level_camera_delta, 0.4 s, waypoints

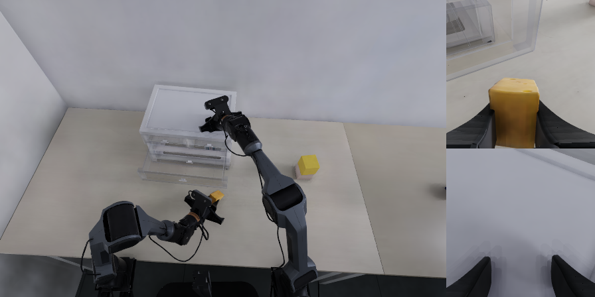R -12 773 620, -33 67 66, 89 0 45, 50. L -13 951 364, 47 51 71, 84 -2 -54, 25. Camera 1016, 2 84 53, 100 -3 0

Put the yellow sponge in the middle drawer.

R500514497496500498501 L489426476484534507493
